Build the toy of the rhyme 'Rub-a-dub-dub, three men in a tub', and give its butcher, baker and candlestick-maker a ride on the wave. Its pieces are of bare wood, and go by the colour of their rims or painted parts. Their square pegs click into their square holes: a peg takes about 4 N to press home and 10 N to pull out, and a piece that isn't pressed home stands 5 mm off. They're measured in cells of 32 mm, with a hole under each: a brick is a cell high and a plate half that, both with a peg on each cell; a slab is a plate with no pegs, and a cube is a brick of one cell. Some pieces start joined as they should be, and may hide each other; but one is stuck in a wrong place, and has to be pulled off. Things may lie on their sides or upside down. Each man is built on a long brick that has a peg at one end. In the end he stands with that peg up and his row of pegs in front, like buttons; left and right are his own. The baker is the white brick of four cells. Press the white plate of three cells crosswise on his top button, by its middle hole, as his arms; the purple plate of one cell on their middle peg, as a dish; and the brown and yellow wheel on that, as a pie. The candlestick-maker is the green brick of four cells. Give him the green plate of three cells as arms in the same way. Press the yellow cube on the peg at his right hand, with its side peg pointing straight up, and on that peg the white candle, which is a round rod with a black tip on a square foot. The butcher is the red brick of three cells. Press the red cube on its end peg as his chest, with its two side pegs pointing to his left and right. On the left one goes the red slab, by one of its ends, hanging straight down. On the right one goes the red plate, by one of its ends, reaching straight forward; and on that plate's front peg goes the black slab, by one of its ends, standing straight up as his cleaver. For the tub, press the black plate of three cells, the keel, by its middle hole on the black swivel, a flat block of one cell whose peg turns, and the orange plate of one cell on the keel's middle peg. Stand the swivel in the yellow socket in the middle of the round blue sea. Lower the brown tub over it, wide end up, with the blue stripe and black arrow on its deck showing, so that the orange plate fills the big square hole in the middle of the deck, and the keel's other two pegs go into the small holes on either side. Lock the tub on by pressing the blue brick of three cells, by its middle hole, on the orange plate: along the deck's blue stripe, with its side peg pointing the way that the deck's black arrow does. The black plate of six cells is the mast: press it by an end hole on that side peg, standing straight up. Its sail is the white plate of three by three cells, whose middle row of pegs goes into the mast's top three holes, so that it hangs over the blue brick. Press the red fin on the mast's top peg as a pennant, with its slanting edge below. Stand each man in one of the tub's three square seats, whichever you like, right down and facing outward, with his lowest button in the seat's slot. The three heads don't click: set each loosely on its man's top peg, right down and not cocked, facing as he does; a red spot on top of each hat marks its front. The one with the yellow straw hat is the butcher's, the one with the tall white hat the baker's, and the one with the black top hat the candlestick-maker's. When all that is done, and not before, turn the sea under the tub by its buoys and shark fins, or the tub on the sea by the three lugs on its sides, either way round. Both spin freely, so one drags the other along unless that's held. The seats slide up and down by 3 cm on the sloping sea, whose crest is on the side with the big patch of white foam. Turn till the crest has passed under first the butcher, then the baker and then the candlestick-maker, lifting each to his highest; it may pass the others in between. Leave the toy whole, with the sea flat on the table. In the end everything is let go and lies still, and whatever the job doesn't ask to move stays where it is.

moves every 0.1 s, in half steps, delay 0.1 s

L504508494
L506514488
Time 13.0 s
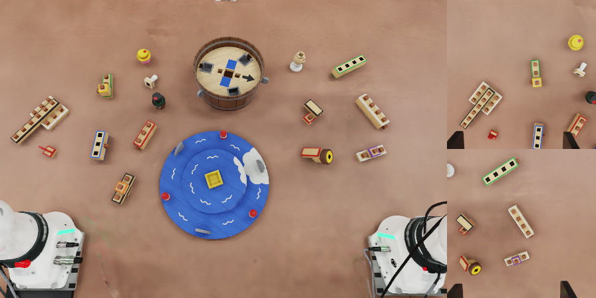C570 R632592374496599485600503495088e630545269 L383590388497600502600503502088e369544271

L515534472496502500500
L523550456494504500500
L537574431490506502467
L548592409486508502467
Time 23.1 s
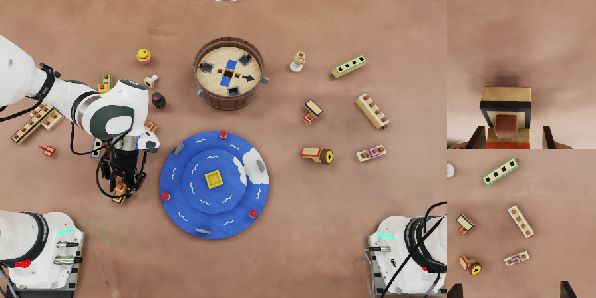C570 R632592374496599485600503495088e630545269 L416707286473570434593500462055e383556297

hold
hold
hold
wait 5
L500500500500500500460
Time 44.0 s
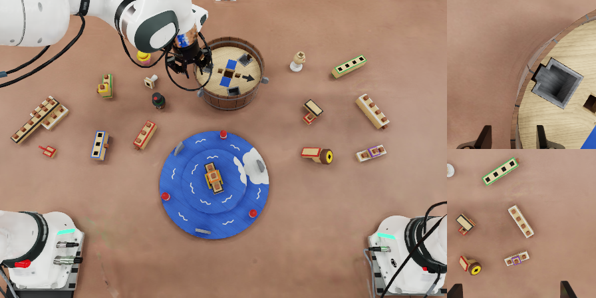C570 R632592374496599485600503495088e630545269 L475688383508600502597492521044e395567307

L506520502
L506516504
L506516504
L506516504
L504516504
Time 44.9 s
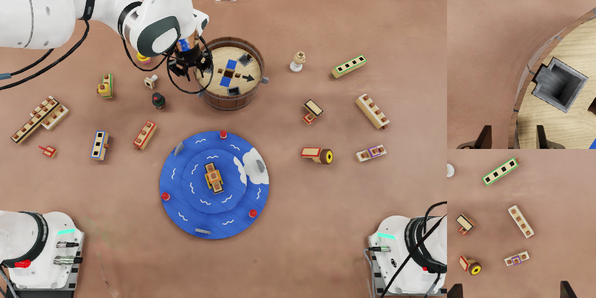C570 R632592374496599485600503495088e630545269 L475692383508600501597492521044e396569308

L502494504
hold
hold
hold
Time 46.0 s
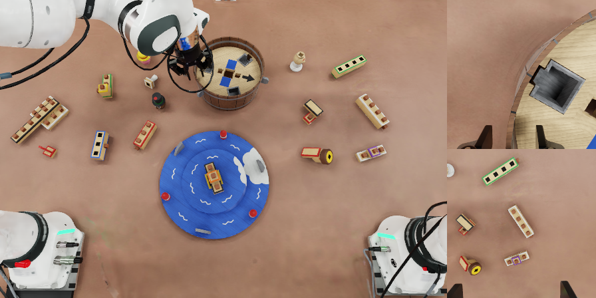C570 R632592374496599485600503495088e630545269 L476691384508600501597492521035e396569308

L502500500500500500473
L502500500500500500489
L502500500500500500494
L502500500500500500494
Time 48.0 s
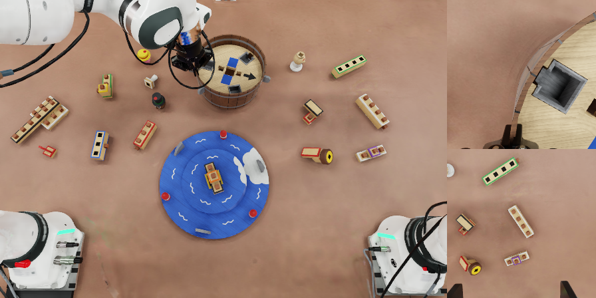C570 R632592374496599485600503495088e630545269 L476685384506600500598494521005e396568307

L485340428502540496494
L476368388500552494494
L469398353498558494494
L462434323496566494494
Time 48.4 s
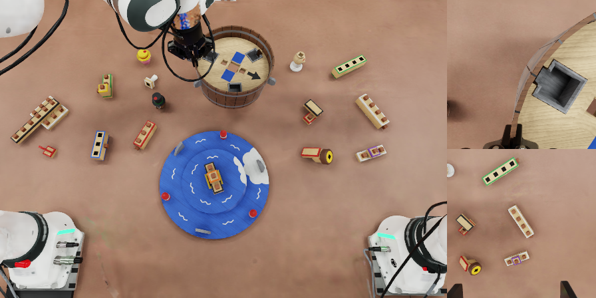C570 R632592374496599485600503495088e630545269 L478666376506600501600494502005e392559298

L454456307498570496494
L450472305500572496494
L448478309502570496494
L450482323504562494494
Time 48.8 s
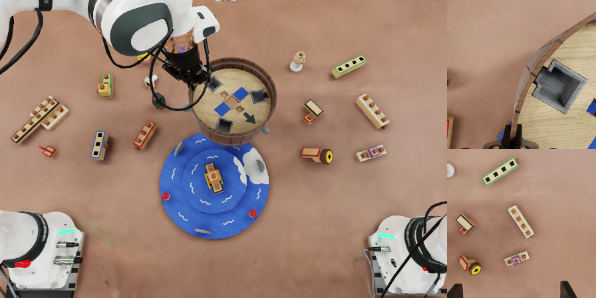C570 R632592374496599485600503495088e630545269 L476661350505600496594494468005e386550283

L453484337504556494494
L455486363506544492494
L460486383506536492494
L466496413506526492494
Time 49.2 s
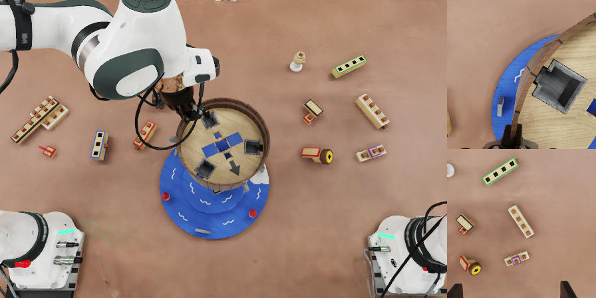C570 R632592374496599485600503495088e630545269 L473661327503600493582494443005e382545268

L471506435504520492494
L475522461504512492494
L480536478502508492494
L484540490502504492494
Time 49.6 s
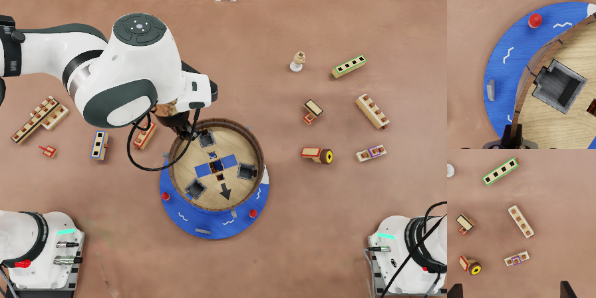C570 R632592374496599485600503495088e630545269 L471663317503600494576494435005e380544260

L486538496502502492494
L492538498500502492494
L494540500500502492494
L496542500500502494494
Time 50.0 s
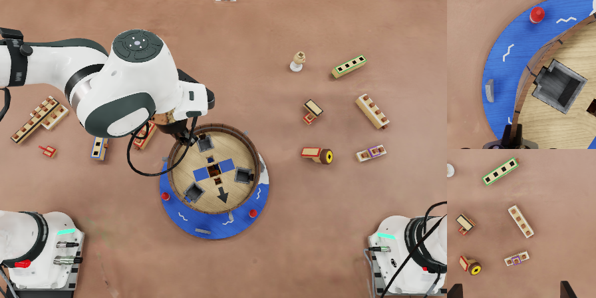C570 R632592374496599485600503495088e630545269 L470668316504600495576494435005e380544261

L496542502500502494494
L494538502
L492534506
L490522508
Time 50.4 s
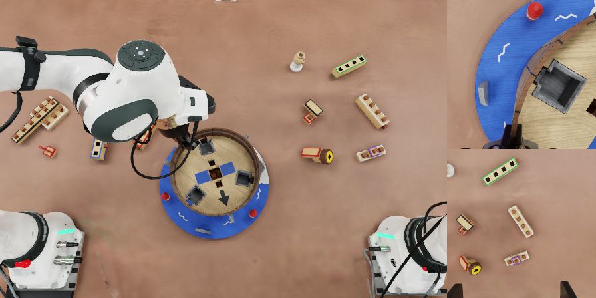C570 R632592374496599485600503495088e630545269 L470674315505600493576492435005e382545264

L490512508
L490504510
L488500510506502498494
L488500510506502498494
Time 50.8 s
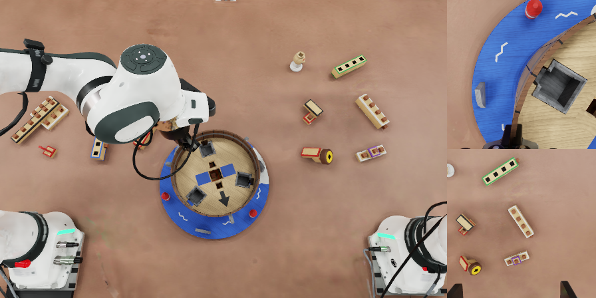C570 R632592374496599485600503495088e630545269 L470676315505600493576492435005e383545266

L490500510
L488500508
L488498504
L490496502
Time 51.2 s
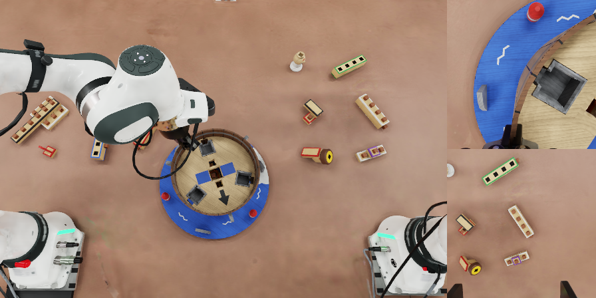C570 R632592374496599485600503495088e630545269 L470677316506600494576492435005e383545266

L492494500
L494492500
L494492500
L496494500
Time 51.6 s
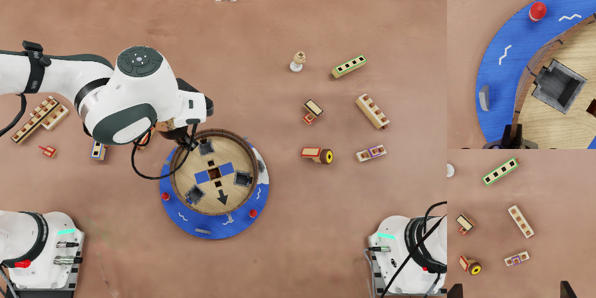C570 R632592374496599485600503495088e630545269 L469677316506600495575492435005e382545266

L498496498
hold
hold
hold
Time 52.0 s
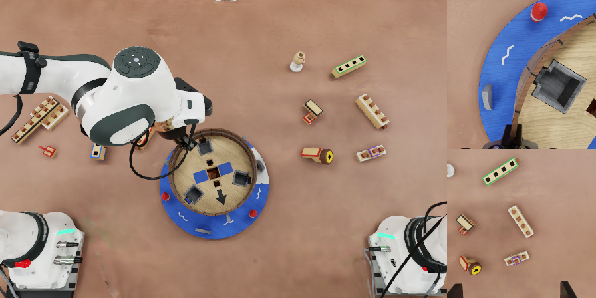C570 R632592374496599485600503495088e630545269 L469676316506600496575493434005e382545264

hold
L500508498496498498494
L500514496
L500520496494498498494
L500524496494498496494
L504524498494498496494
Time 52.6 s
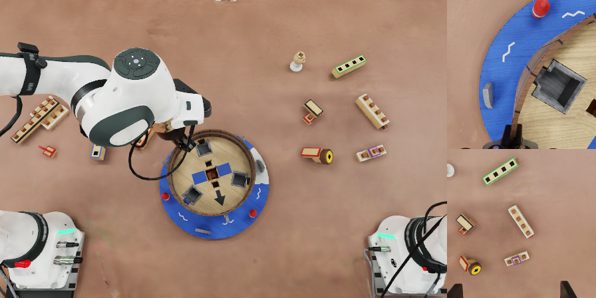C570 R632592374496599485600503495088e630545269 L468677316505600496575493434005e382545264

L508522498496498496494
L508522498494498496494
L510524498494498496494
L510524498494498496494
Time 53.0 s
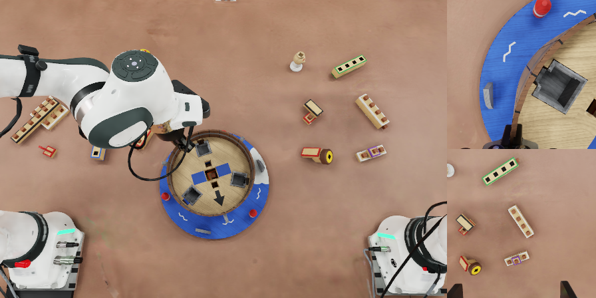C570 R632592374496599485600503495088e630545269 L467678316506600496575493434005e382545264

L510522498494498496494
L510522498494498498494
L510520498494498498494
L510520498494498498494
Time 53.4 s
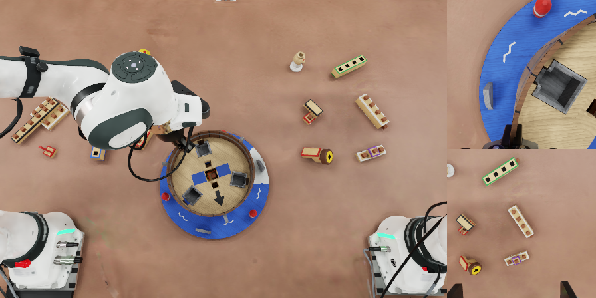C570 R632592374496599485600503495088e630545269 L467679316506600496575493434005e382545265

L510520498494498498494
L510518498494498498494
L510514500
L510508500
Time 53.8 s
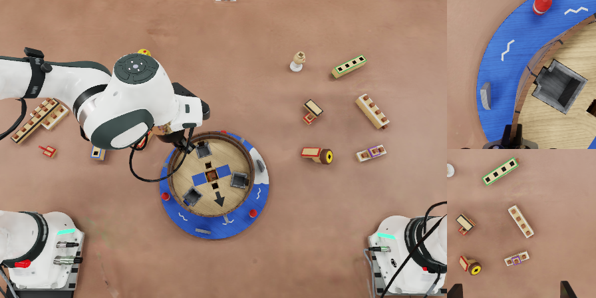C570 R632592374496599485600503495088e630545269 L467681315506600495575492435005e383545266

L508500502
L506498500
hold
L502498500
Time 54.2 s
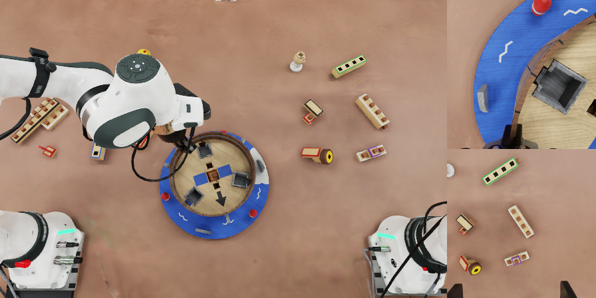C570 R632592374496599485600503495088e630545269 L468682316507600494576491435005e383546268

L502500500
L502502500
hold
L502506500
L502508500
L502512498
L500514498
L498516498
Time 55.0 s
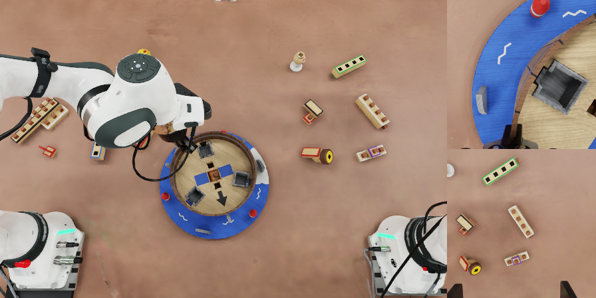C570 R632592374496599485600503495088e630545269 L469682316508600494576490435005e384546269

L496518496
L492518496
L490520494
L488518494
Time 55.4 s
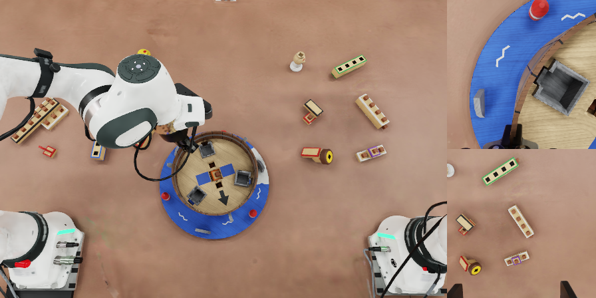C570 R632592374496599485600503495088e630545269 L470683316509599494576489435005e384546270

L488518494
L488518494
L488518494
L488518494
L488518494
L488518494
L488518494
L488518492
L488518492
L488518492
L488518492
L488516492
L486512490502500506494
L482508488502498508494
L480504488502498508494
L478500488502498510494
L480500490502502510494
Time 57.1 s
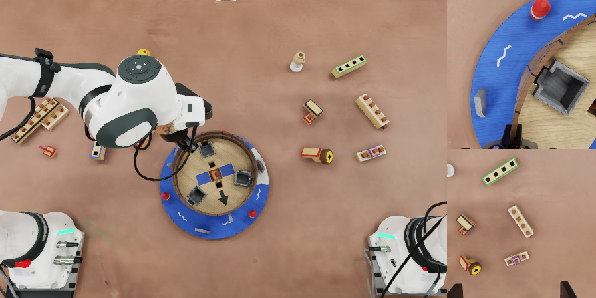C570 R632592374496599485600503495088e630545269 L470683316508599494576490435005e384546270

L484500494502504510494
L482500492502502508494
L482500490502498508494
L482500490500498508494
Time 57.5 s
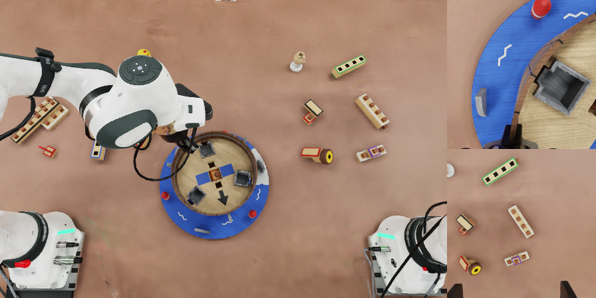C570 R632592374496599485600503495088e630545269 L469683316508600494575491434005e384546270

L482500490500498508494
L482500490500498508494
L482500490500498508494
L482500490500498508494
L482500490500498508494
L482500490500498508494
L482500490500498508494
L482500490500498508494
L482500490500498508494
L482500490500498508494
L482500490500498508494
L482500490500498508494
L484492490500498508494
L488482492500498508494
L492470494500498508494
L496460496502498508494
L500452498502498506494
L504446502504498504494
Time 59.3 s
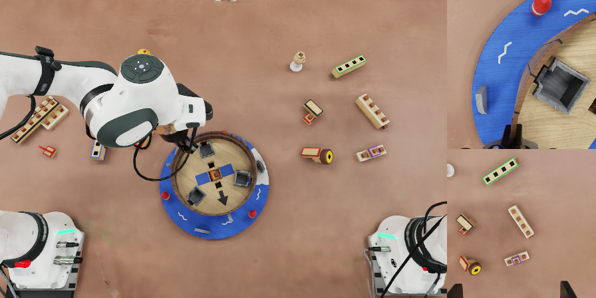C570 R632592374496599485600503495088e630545269 L469683316506600493575491435005e384546270

L500456500504498504494
L498464500506498504494
L496468500506498502494
L492474498506498502494
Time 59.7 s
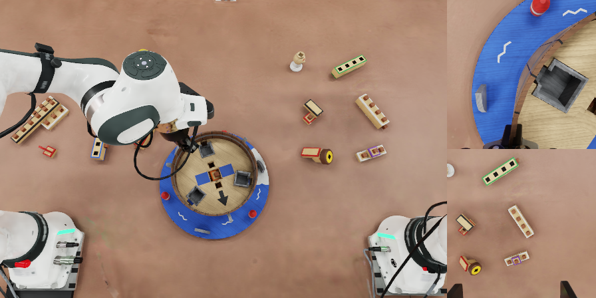C570 R632592374496599485600503495088e630545269 L469682316505600492575491435005e384546270

L490480498506498502494
L490480498506498502494
L492478500506498502494
L492478500506498502494
L492478500506498502494
L492478500506498502494
L492478500506498502494
L492478500506498502494
L492478500506498502494
L494480500
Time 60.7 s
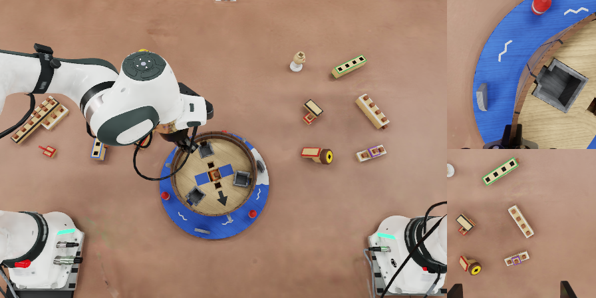C570 R632592374496599485600503495088e630545269 L469682316505600493575492435005e384546269

L494484500
L496492500
hold
L502504500
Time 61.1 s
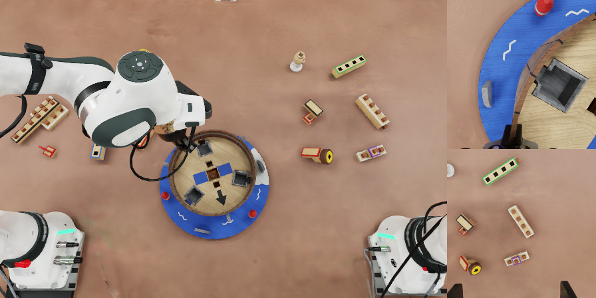C570 R632592374496599485600503495088e630545269 L468679315504600496576494435005e383545266

L504506500
L504506500
L504504500
L504504500
L504504500
L504504500
L504504500
L504504500
L504508500494500498494
L504510500492500498494
L504512500492500498494
L506510502494500496494
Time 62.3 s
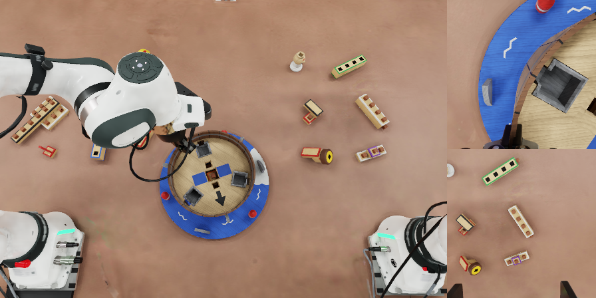C570 R632592374496599485600503495088e630545269 L467680315504600495576494435005e383545266

L508506504494500496494
L508504504496502496494
L508502504
L508502504
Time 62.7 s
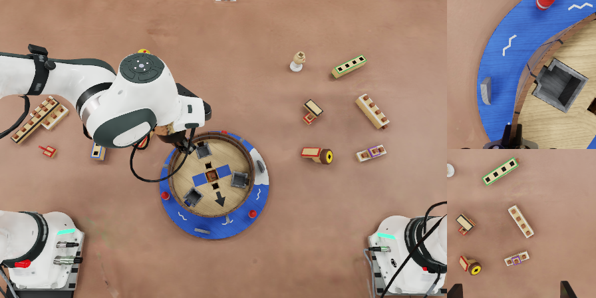C570 R632592374496599485600503495088e630545269 L467681315503600494576493435005e383546267

L508502506
L508502506
L508502506
L506502504
L506502502
L506500500
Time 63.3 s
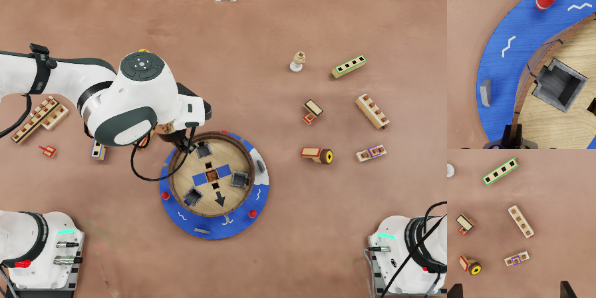C570 R632592374496599485600503495088e630545269 L467681315504600493575492435005e383546268

L504500500
L504500498
hold
hold
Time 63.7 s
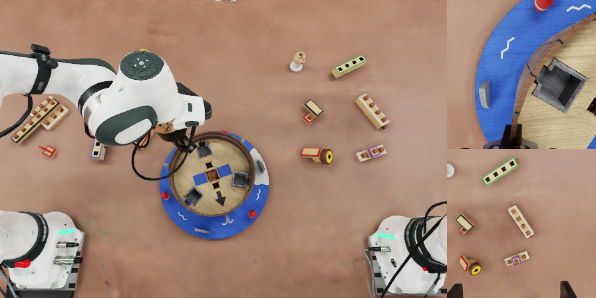C570 R632592374496599485600503495088e630545269 L468682315505600492575491435005e384546269

L502502498
hold
L500504498
L500506498
L500508498
L500510498
L498512498
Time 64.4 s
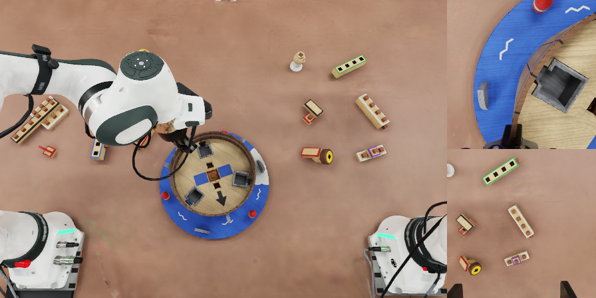C570 R632592374496599485600503495088e630545269 L468682316505600492575491435005e384546269

L498512498
L496514498
L496516500
L496518498
L494520498
L494520498
L494520498
L494520498
L494518496
L494518496
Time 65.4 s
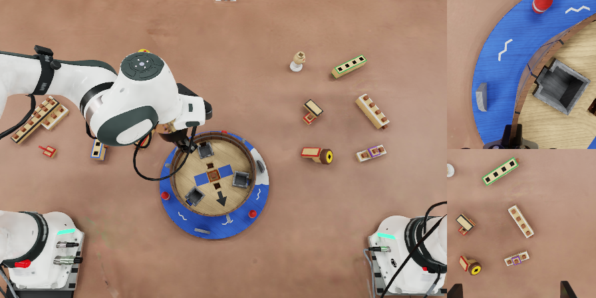C570 R632592374496599485600503495088e630545269 L469683316506599492575490435005e384546270

L494518496
L494516494
L494514494
L494514494
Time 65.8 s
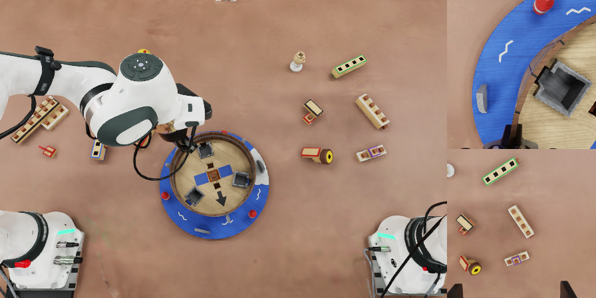C570 R632592374496599485600503495088e630545269 L469684316506599492575490435005e384546271

L494514494
L494514494
L494514494
L494514494
L494514494
L494514494
L494514494
L494512492502498506494
L492508492502496506494
L492506490504492506494
L494498490504490506494
L494488494508490506494
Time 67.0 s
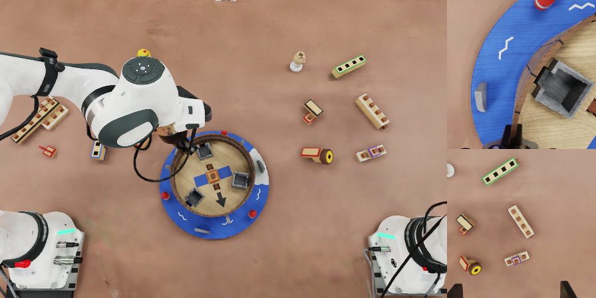C570 R632592374496599485600503495088e630545269 L468686315506600492576490436005e385547272

L494482494508490506494
L494482496508494506494
L496484498508500506494
L498484500506504506494
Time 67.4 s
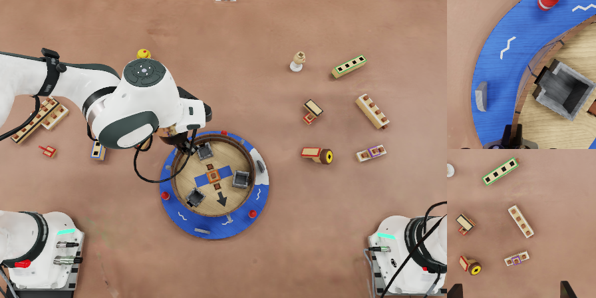C570 R632592374496599485600503495088e630545269 L468686315505600493577492437005e385547272

L500484502506506506494
L500486504506506506494
L500488506504508506494
L498490502504504506494
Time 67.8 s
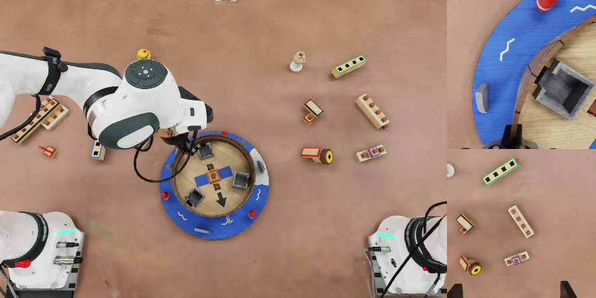C570 R632592374496599485600503495088e630545269 L469685315504600494576493435005e385547272

L494492500504500506494
L492494496502498508494
L490494494502496508494
L490494494502496508494
L490494494502496508494
L490494494502496508494
L490494494502496508494
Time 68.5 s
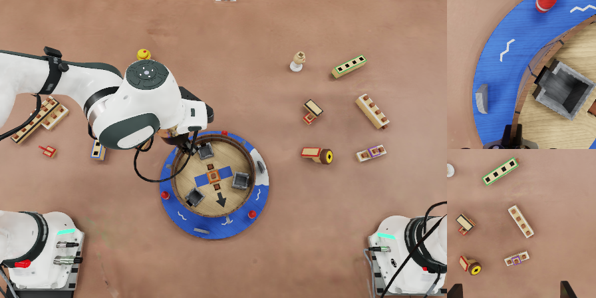C570 R632592374496599485600503495088e630545269 L469685316504600495575494435005e385547272

L490494496502496506494
L492494496
L492494498
L494494498
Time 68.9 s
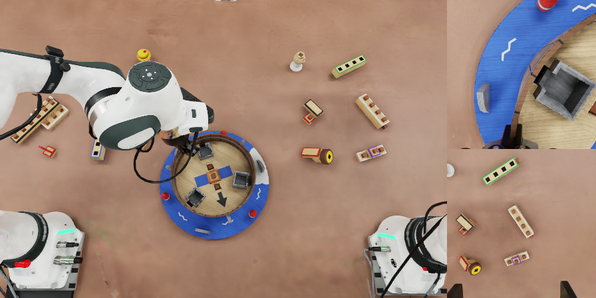C570 R632592374496599485600503495088e630545269 L468685315502600495577495436005e385547272

L494494498
L494494500
L494496500
L494496500
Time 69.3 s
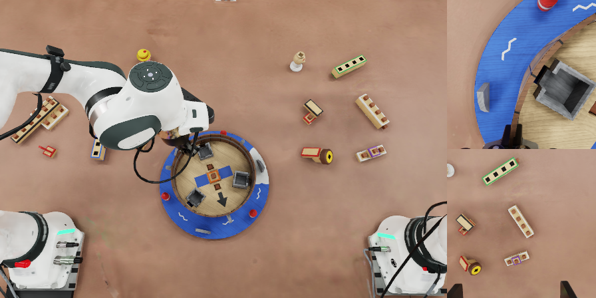C570 R632592374496599485600503495088e630545269 L468685315502600495577496436005e385547272

L494496500
L494496500
L494496500
L496498502
L496500502
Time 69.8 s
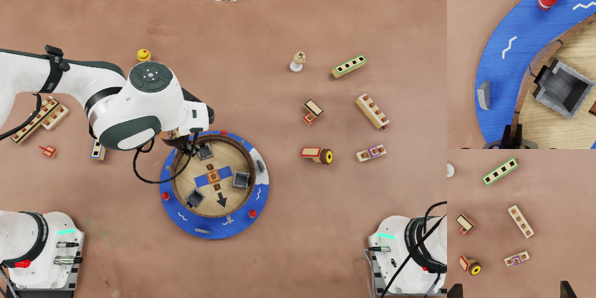C570 R632592374496599485600503495088e630545269 L468685315501600496577496436005e385547271

L496500502
L496500502
L496500502
L496500502
L496500502
L496500502
L496500502
L496502502
L498500502
L500500500
L500500500500500500539
L500500500500500500539
L500500500500500500539
